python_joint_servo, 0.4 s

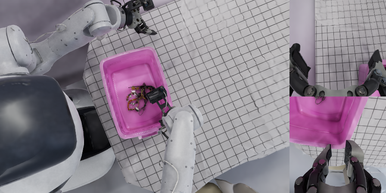R joints 13 -65 -16 -90 -6 -36 67, 412 -54 224, -3 13 -99, 98 20 -1, 27. L joints 89 -83 -103 -124 76 -4 -64, 458 335 245, 81 4 -59, 4 -100 0, 121. Camera 294 -64 1237, 5 11 -99, 96 -29 2
right.servo_j([0.233, -1.130, -0.285, -1.563, -0.103, -0.628, 1.170])
right.gripper.move(0.027)
left.servo_j([1.550, -1.440, -1.794, -2.166, 1.331, -0.073, -1.113])
left.gripper.move(0.121)

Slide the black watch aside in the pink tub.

right.servo_j([0.214, -1.272, -0.266, -1.515, -0.140, -0.753, 1.144])
right.gripper.move(0.026)
